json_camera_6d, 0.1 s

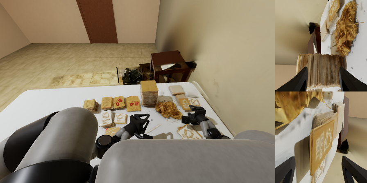R 356 126 659, -13 -36 92, -6 -93 -37, 60. L 51 142 509, 75 -31 58, 0 88 47, 39. Base. Camera 603, 0 -69 -72
{"right": {"position": [0.356, 0.126, 0.659], "rotation": [-0.990, 0.100, -0.096, -0.057, -0.927, -0.371], "gripper": 0.060}, "left": {"position": [0.051, 0.142, 0.509], "rotation": [0.656, 0.357, -0.665, 0.001, 0.881, 0.474], "gripper": 0.039}, "base": [0.000, 0.000, 0.000]}

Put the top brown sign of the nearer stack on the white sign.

{"right": {"position": [0.355, 0.125, 0.663], "rotation": [-0.990, 0.102, -0.099, -0.058, -0.927, -0.372], "gripper": 0.060}, "left": {"position": [0.051, 0.142, 0.509], "rotation": [0.655, 0.359, -0.665, 0.000, 0.880, 0.475], "gripper": 0.040}, "base": [0.000, 0.000, -0.001]}
